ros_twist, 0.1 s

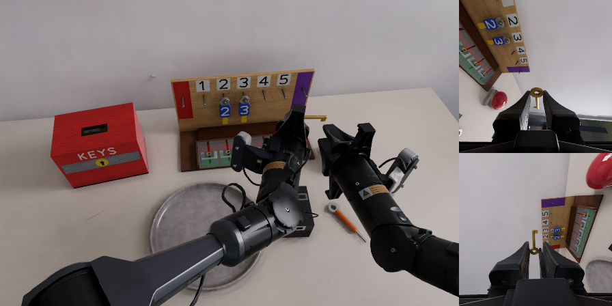R 366 -199 261, 99 12 -10, -11 11 -99, 26. L 408 -142 266, 92 -38 -12, 10 -9 99, 24. Camera 14 24 698, 61 -7 -79, -12 -99 0

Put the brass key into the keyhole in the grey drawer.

right_twist: {linear: {x: 0.036, y: 0.019, z: 0.007}, angular: {x: -0.09, y: -0.07, z: -0.02}}
right_gripper: {position: 0.025}
left_twist: {linear: {x: 0.000, y: -0.004, z: 0.015}, angular: {x: -0.03, y: -0.02, z: 0.00}}
left_gripper: {position: 0.000}
